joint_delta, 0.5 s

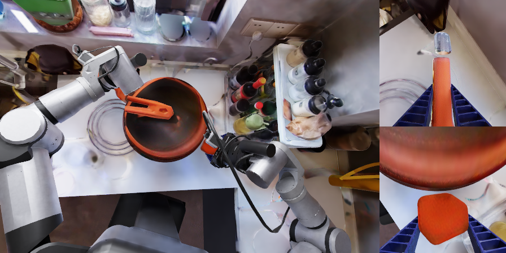R joints -62 -59 47 -111 -83 77 -105, 371 -99 156, 8 40 -91, 97 -23 -1, 68. L joints -72 56 -65 -69 59 89 -20, 485 382 109, 10 46 -88, 97 -22 0, 31. Camera 272 107 910, 19 -13 -97, 32 -93 18

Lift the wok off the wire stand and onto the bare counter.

R524474487487504478504460 L474446491571485484531469
